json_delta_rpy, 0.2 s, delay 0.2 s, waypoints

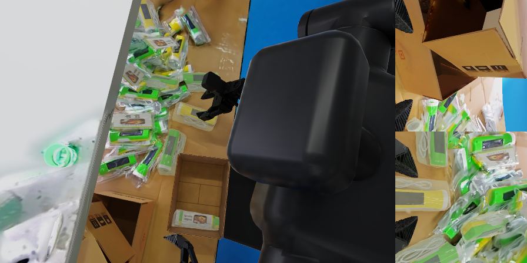R 253 -205 122, 58 10 -81, 5 -99 -8, 63. L 225 300 260, 80 -13 -58, -14 -99 2, 95. Camera 156 101 1065, 7 -22 -97, -94 -33 0

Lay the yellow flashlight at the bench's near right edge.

{"right": {"position": {"x": -0.6, "y": 4.9, "z": -25.8}, "rotation": {"roll": 0.5, "pitch": 2.5, "yaw": -0.6}}, "left": {"position": {"x": -1.3, "y": 0.5, "z": -0.8}, "rotation": {"roll": 0.0, "pitch": 0.1, "yaw": 0.0}}}
